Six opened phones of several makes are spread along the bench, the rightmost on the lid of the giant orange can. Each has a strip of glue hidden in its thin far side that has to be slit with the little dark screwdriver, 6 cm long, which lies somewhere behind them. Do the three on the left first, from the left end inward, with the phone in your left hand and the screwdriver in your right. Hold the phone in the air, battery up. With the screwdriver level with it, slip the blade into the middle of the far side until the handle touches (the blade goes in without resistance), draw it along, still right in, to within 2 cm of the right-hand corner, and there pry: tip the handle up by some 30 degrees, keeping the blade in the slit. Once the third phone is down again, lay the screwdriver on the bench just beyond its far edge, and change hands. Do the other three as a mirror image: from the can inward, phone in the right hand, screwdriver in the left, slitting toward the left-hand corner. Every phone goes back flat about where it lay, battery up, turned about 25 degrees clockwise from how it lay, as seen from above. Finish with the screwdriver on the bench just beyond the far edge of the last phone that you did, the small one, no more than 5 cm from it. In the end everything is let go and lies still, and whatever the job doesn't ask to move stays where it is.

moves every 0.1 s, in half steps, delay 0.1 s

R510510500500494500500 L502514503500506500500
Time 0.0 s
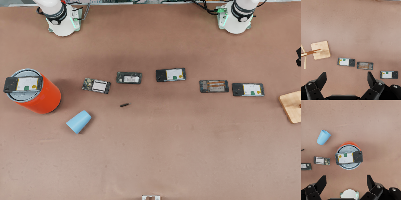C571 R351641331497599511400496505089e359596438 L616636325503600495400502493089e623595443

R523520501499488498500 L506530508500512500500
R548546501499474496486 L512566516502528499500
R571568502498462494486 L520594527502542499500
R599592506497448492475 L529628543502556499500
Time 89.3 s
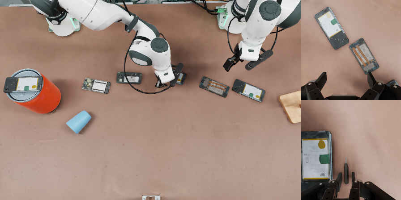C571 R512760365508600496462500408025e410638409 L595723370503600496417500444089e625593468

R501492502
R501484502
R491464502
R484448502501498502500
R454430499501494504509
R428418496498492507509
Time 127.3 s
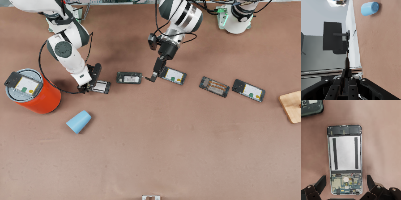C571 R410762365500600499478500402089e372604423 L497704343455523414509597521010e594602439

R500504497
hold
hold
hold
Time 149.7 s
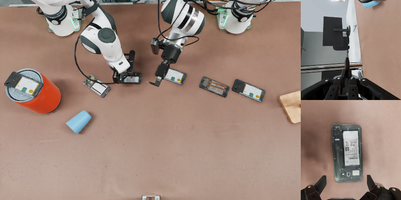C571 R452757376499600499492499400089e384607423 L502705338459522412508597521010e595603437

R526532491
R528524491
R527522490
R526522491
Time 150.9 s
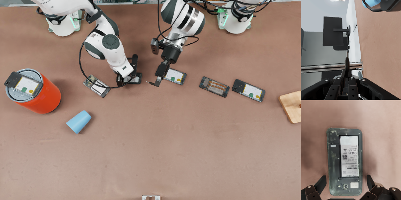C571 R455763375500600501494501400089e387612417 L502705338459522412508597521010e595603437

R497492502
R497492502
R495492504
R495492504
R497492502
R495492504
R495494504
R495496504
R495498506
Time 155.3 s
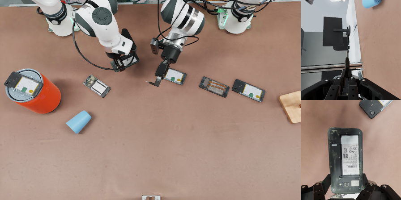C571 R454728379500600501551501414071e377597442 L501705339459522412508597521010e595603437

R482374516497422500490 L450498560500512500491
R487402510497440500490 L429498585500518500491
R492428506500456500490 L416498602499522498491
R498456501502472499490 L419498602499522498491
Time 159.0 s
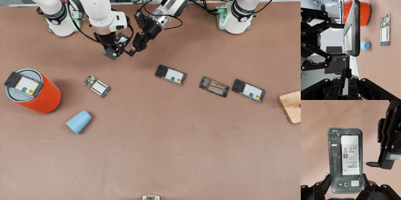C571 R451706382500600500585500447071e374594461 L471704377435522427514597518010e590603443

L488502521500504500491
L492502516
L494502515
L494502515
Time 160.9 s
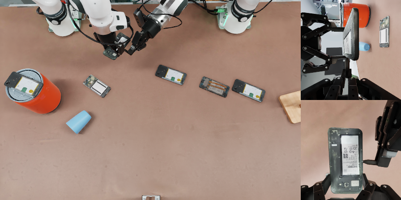C571 R451706382500600500584500446071e374594461 L470704379435522428514598517010e590603443

R499500498
R495500496
R490500490500502500490
R484500485502504499490
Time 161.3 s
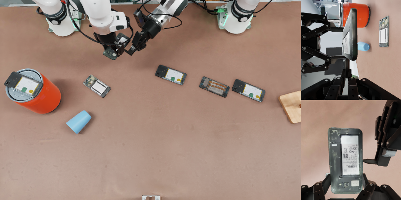C571 R451706381500600500584500446071e374594461 L470704378435522428514597517010e590603443

R477500479502506499490 L500500500
R472500476502508499490
R472500476502508499490 L498498501
R472502479503506500490
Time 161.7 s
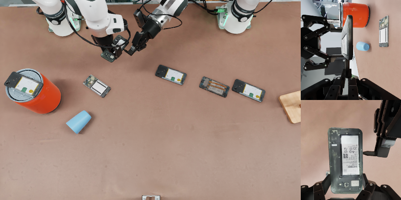C571 R448706378500600499582499443071e373594461 L470705378435522428514598517010e590603443

R473502480501506502490
R473502480501506502490
R471502481503506500490
R473502483503508500490
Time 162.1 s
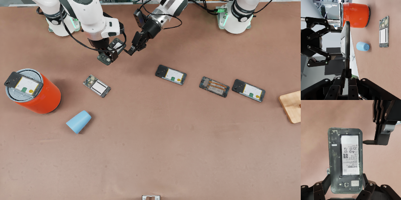C571 R444705374500600499580499440071e373594460 L470705379435522428514598517010e590603443

R476504485503506500490
R481504491
R488504497 L502500499
R493504500 L503500498
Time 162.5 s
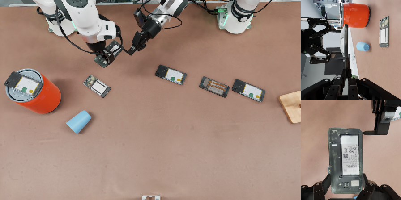C571 R442705371501600499578499438071e373594460 L470704379435522428514598517010e590603443

R495504504 L503498498500500497491
R496504505 L503498498498500497491
R496504505 L503494498491500492491
R496504505 L503490498485498486491
R496504505 L503488498479498481491
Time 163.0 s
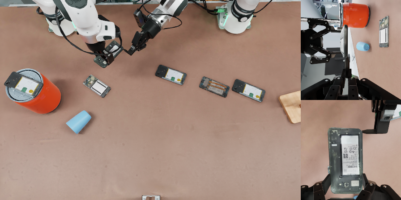C571 R442705371501600499578499437071e373594459 L470704379435522428515598516010e590603443

R496504505 L503484498473498477491
R498502504 L503484498473496477491
R499502506 L504484499472494476491
R501500504 L504486499472494476491
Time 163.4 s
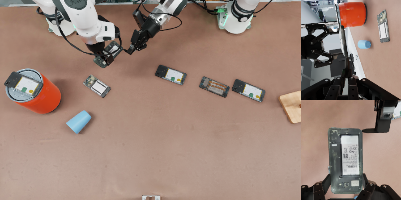C571 R441706371500600500578500437071e373594459 L470703379435520426525597504010e589603444

R501500504 L504486499474494475491
R502498503 L503488498474494475491
R504498505 L505488496474492475491
R504498502 L502486496477492475491
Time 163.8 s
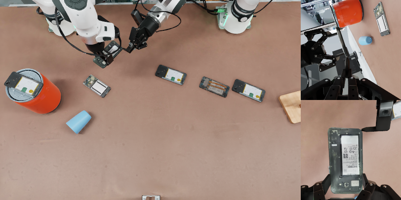C571 R441706371500600500578500437071e373594459 L469701380437517424535593492010e589603445

R504498502 L502486496477494475491
R504498502 L501488494482494479491
L501488494485494484491
L501490492490492490491
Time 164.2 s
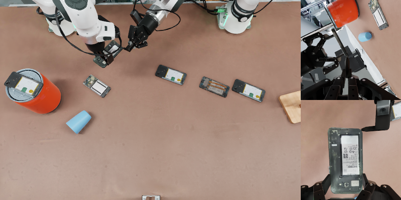C571 R441706372500600500578500438071e373594459 L469700381439516422545588483010e588603446

L503492490494494492491
L503492490496494495491
L503494490496494495491
L503494490496494495491
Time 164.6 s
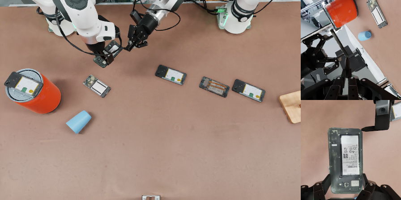C571 R441706372500600500578500438071e373594459 L469700381440516422547586481010e588603446

L503494490498494497491
L503494490
L502498493
L504502495
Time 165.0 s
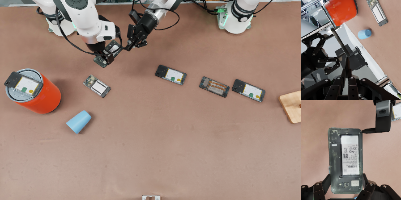C571 R441706372500600500579500438071e373594459 L468698380441515420548585481010e588603446

L506506498
R496502498 L506506498
R496502498 L504506499
L503506500
L504506502
L504506502
L503504500
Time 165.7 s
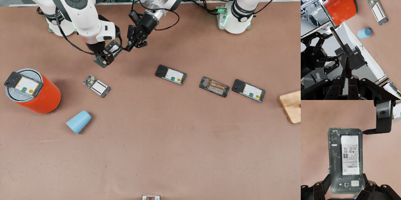C571 R441706372500600500578500438071e373594459 L469698380442516420549585481010e588603446

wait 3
L501498502
L500494500
L500492500
L500492500
L500492500
L500492500
L500492500
L500492500
L500492500
L500492500
L500492500
L500492500
L500494500
L500496500
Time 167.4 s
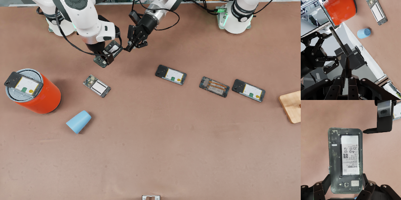C571 R441706372500600500578500438071e373594459 L469698380442516420549585481010e588603446

L501498502
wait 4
L505500496
L508498494
L516494485501500502491
L525492479505500504491
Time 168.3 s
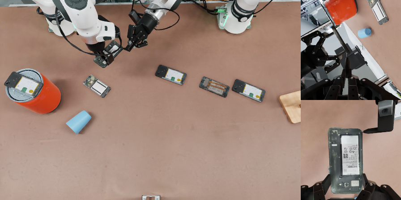C571 R441706372500600500578500438071e373594459 L469698379442515420549585481010e589602446

R501502502500502500490 L533498468514498515491
L542504459523496525491
R505516504500516500490 L546518448534492539491
R509526506500528500490 L545532439543492548491
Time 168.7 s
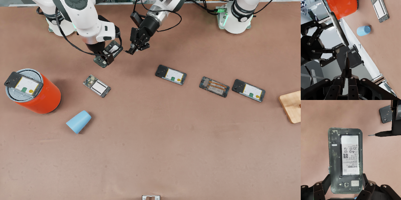C571 R441706372500600500578500437071e373594459 L473698374445518419543590490010e591602445

R516550508500548500490 L550536430541490549491
R521566512500560500490 L558538420539488546491
R524582512501572502490 L569532409529484536491
R524590509500580503490 L578526400520484527491
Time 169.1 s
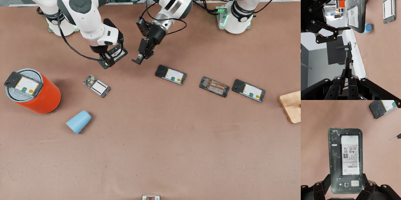C571 R444713374502600500560499420071e374594455 L482701362447522418520597513010e593602442

R523594508501582504490 L587520393510482517491
R526594508500584503490 L594516388506482511491
R526594508500584503490 L588512397502482506491
R530594510500584503490 L580510406501486504491
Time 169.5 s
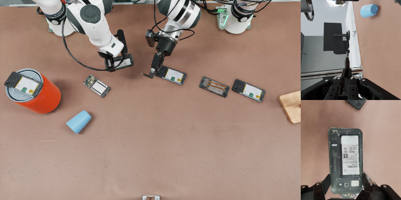C571 R448726376502600501519500402071e375596445 L497703345457523413510597520010e596602439

R531594512500582503490 L556510431501490504491
R532596513500580503490 L538510450
R528596511498570504490 L513508473
R526598508498560504490 L498508487
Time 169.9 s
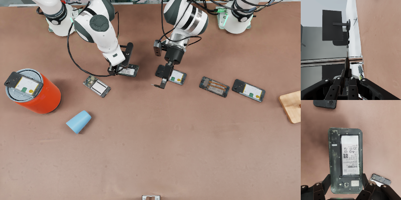C571 R452740378502600501475501403071e378600434 L508703334465523409508597521010e597602437

R522592503498542504490 L490508493500506503491
R520586500498526504490 L486506495500506503491
R517570493498512504490 L486506495500506503491
R514558489498506504490 L488508494
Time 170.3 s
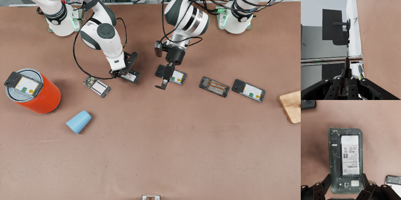C571 R454754381501600502454502411071e383606425 L508703334465523409508597521010e598602436

R510542487 L491508494
R509530486 L494510495
R508518487495498504490 L492508496
R507510490494498502490 L493508498
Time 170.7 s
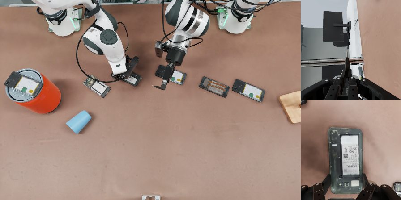C571 R455761381501600503452503413071e386610420 L508704333463522410507597521010e597602436

R506506491492498503490 L494504499
R504504492494498505490 L497502500
R502504493495498504490
R502504493495498504490
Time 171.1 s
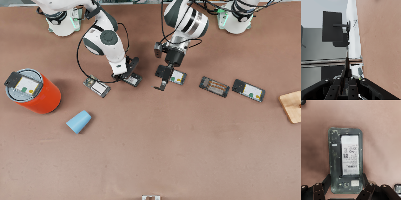C571 R456761380502600502452503413071e386610420 L507705333463523410507597521010e597603435

R502502493
R502502496
R500502497498498501519
R499502498501500502519
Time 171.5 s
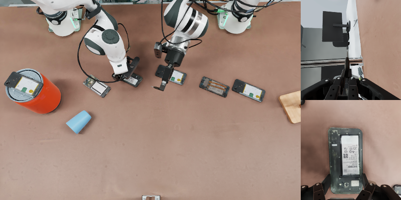C571 R456762380501600500452500412071e387610420 L507705333463523410507597521010e597603435

R499502498501500502519
R497500500501500502515
R497502502
R495502504
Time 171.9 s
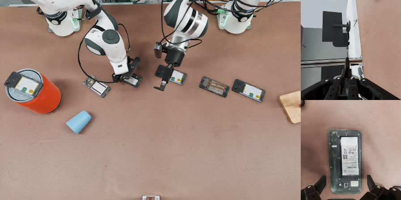C571 R456761379501600500452500412089e387610420 L507705333463523410507597521010e597603435

R495502504
hold
hold
hold
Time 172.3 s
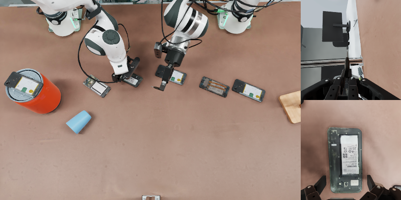C571 R456762379500600500452500412089e387611420 L507705333463523410507597521010e597603435

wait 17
R500492500
R500484500
R497464500
R492444499
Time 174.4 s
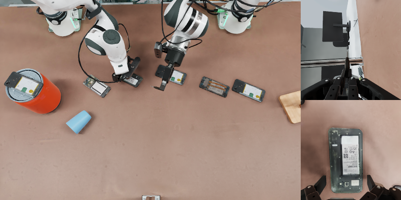C571 R457761380500600500453500412089e387610420 L507704333463522410507597521010e597602435

R475412496 L497500502502498503491
R456384495 L492502503505494506491
R429360495 L482508509509484518491
R406348497 L472514513514474529491
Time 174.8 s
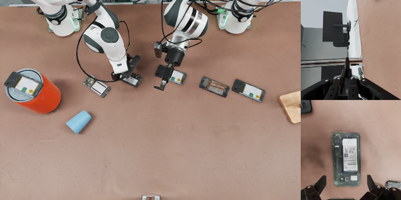C571 R456752378501600503453503412089e383606424 L507704333463522410506597522010e597602436

R384344501494500502500 L455524521522460543491
R374344504492500503500 L439536522528452554491
R372344505490502503500 L425548520532446561491
R375348506491502502500 L420560517535442564491
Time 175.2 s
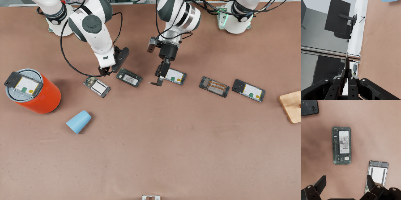C571 R445731376501600504453504412089e376597443 L503703339474523406479594529010e594603437

R378350506491502502500 L418568513538440564491
R381352504493502500500 L418572511538440564491
R385354503493502498500 L418574511538438564491
R390354502495502496500 L420572512538438564491
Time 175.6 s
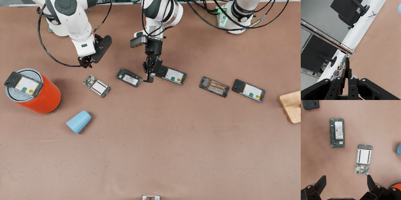C571 R426706374498600502453501412089e369593466 L492707344494533406438572530010e585609433

R402366503495502496500 L417572516539436563491
R417376502495502494500 L418572521539436563491
R441404501495502494500 L417572522541434562491
R458428501496502495500 L416574525541434562491
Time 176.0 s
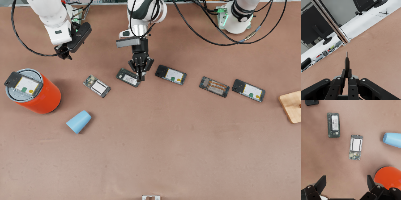C571 R414690374498600501453500412089e366594478 L484711348506546411413547518010e578616430

R477456502 L418578523542432561491
R488474504 L419580525544432559491
R491484504 L423588524546432558491
R492486503 L426592525547432557491
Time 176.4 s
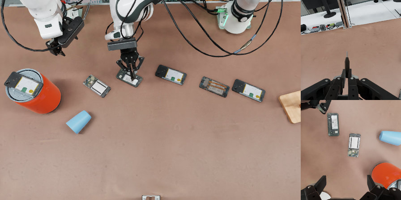C571 R411684374498600501452500412089e365595481 L474716352514563424401515494010e571624427

R491486502 L431598524549430556491
R491486502 L433602524550430555491
R492488503 L435604523552428554491
R495490504 L435606523554430552491
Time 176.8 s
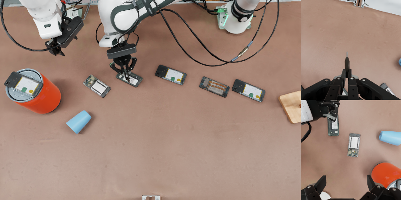C571 R410684373498600501453500412089e365595482 L466725356516580442408491463010e566633423

R499494506 L434604522556430553491
R499500506 L433604520559430553491
R501504504 L436604518557436550491
R500508503 L439604515553442545491
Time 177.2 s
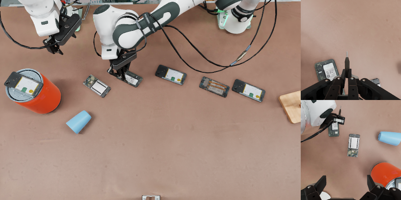C571 R410682374499600500452500412089e365595483 L459736361511593465429482432010e564643418

R498508501 L448604511546454535491
R498506501 L457604509539464529491
L466594505528476521491
L472586503521484515491
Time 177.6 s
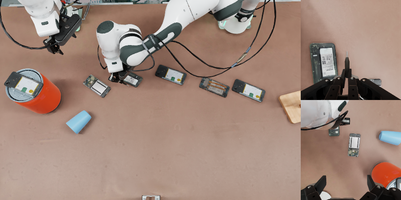C571 R409682374499600501452500412089e365595483 L454749363502598482447486417010e563652414

L478566501517490513491
L480550500516492511491
L480536497514492509491
L482528496512492509491
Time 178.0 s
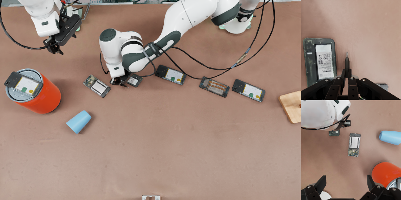C571 R409683374499600501452500412089e365595483 L454756363501599485449487415010e562657413

L482524499512492509491
L483524500512492509491
L484524499512492509491
L483524497512494509491
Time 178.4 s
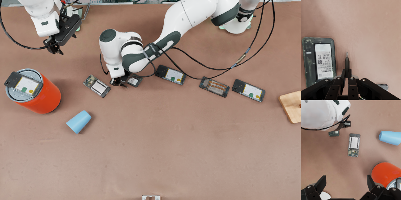C571 R410683374500600500452500412089e365595483 L453757363501599485450487415010e562658413

L485524496513494508514
L486522495510494507505
L488516494508496507511
L490506497505500504500
